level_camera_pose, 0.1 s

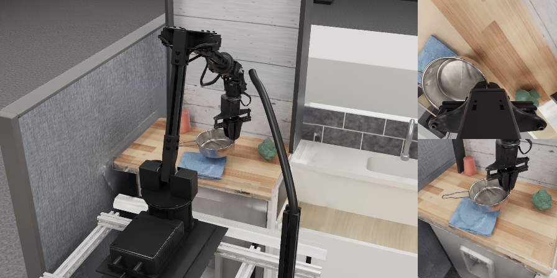R 56 614 1157, 0 100 -1, 87 1 50, 5. Camera 678, 0 48 88, 100 0 0
R514653539500600499587501550005

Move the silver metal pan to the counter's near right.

R521654532499600499588502547000
